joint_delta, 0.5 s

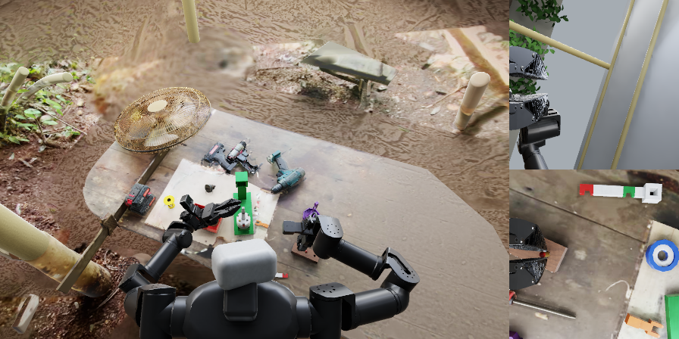R joints -40 -68 55 -136 5 60 73, 336 -241 47, 0 17 -99, 100 0 0, 7. L joints -24 34 -40 -83 75 -7 -69, 439 26 247, 6 -84 54, -95 11 28, 17. Camera -123 -17 1357, 55 -2 -83, 0 -100 2

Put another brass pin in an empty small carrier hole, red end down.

R498479421483415497505493 L500500500500500500500501
